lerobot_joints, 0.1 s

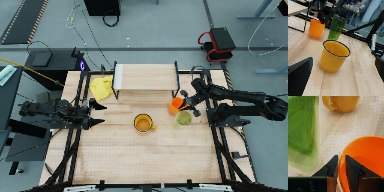R joints -40 59 20 -18 -45 -51, 42 -214 86, -32 73 -60, 91 42 3, 9. L joints -8 0 8 -18 -5 -23, -18 231 188, -4 -98 -17, -94 -2 35, 80. Camera -255 19 914, 43 -1 -90, -1 -100 0
{"right_j1.pos": -39.5, "right_j2.pos": 59.1, "right_j3.pos": 20.2, "right_j4.pos": -18.2, "right_j5.pos": -44.9, "right_j6.pos": -51.5, "right_grip.pos": 11, "left_j1.pos": -8.2, "left_j2.pos": 0.0, "left_j3.pos": 8.1, "left_j4.pos": -18.3, "left_j5.pos": -5.3, "left_j6.pos": -23.0, "left_grip.pos": 100}

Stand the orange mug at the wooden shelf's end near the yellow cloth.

{"right_j1.pos": -39.4, "right_j2.pos": 57.2, "right_j3.pos": 20.5, "right_j4.pos": -19.5, "right_j5.pos": -44.7, "right_j6.pos": -50.8, "right_grip.pos": 0, "left_j1.pos": -8.2, "left_j2.pos": 0.0, "left_j3.pos": 8.1, "left_j4.pos": -18.3, "left_j5.pos": -5.3, "left_j6.pos": -23.0, "left_grip.pos": 100}
